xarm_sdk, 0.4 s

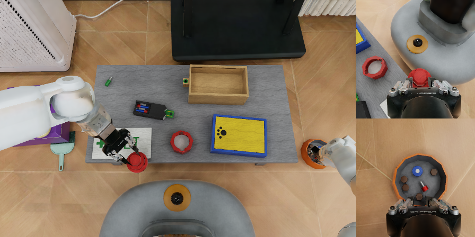R 380 -635 22, 11 -16 -98, -80 -61 1, 27. L 308 137 401, -31 -36 -88, -75 66 0, 36. Camera 155 -4 1198, 34 0 -94, -1 -100 0
right.set_servo_cartesian([380.4, -635.3, 22.1, 179.5, -11.5, -52.6])
right.set_gripper_position(226)
left.set_servo_cartesian([308.0, 136.8, 401.5, -179.9, -28.4, -131.1])
left.set_gripper_position(301)

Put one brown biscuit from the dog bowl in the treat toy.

right.set_servo_cartesian([379.6, -636.4, 21.1, 179.3, -11.1, -52.4])
right.set_gripper_position(0)
left.set_servo_cartesian([308.0, 136.8, 401.4, -179.9, -28.5, -131.1])
left.set_gripper_position(0)
